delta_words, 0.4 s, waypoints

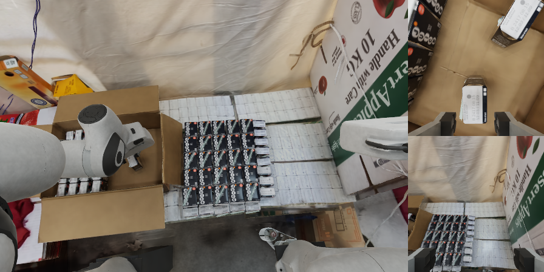R 271 299 149, -5 83 55, 100 0 8, 78. L -262 762 254, 4 100 -7, 88 0 48, 38. Camera 859, 0 91 41, 100 0 0

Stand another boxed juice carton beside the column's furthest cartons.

R right 0 tipaway 0 L left 3 down 5 away 2 tipaway 0 open 2
